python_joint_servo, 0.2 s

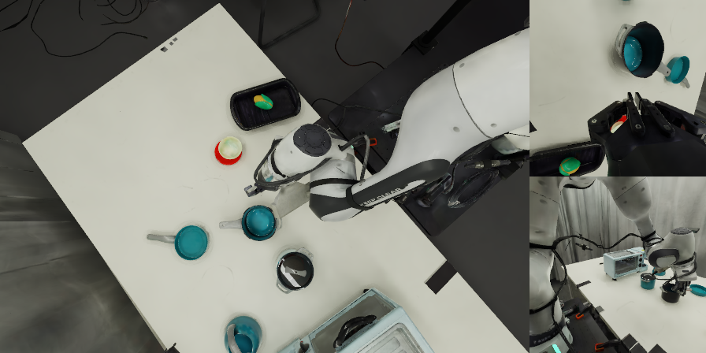R joints -15 17 -4 -130 26 168 56, 586 -219 119, 36 -5 -93, 92 -14 37, 12. Camera 608 -155 869, -9 -11 -99, -78 62 0
arm.servo_j([-0.258, 0.302, -0.073, -2.266, 0.450, 2.934, 0.973])
arm.gripper.move(0.012)

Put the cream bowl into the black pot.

arm.servo_j([-0.393, 0.368, -0.073, -2.217, 0.513, 2.909, 0.870])
arm.gripper.move(0.013)
